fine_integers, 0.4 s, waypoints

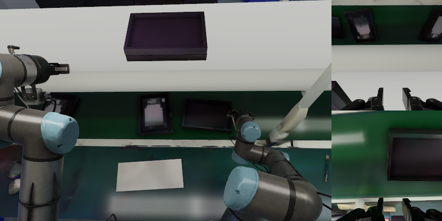R 644 -316 192, 75 -7 -66, 9 100 0, 34. L 481 381 715, 70 1 -71, 0 100 0, 35. Camera 2 3 1223, 53 6 -84, 3 -100 -5
64442,-31575,19209,1101,22916,-469,3432,48146,38057,71547,-20,23622,62,3455

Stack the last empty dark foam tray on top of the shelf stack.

67804,-31977,13703,1226,22868,-527,3381,47910,38170,71595,-16,23617,61,3419
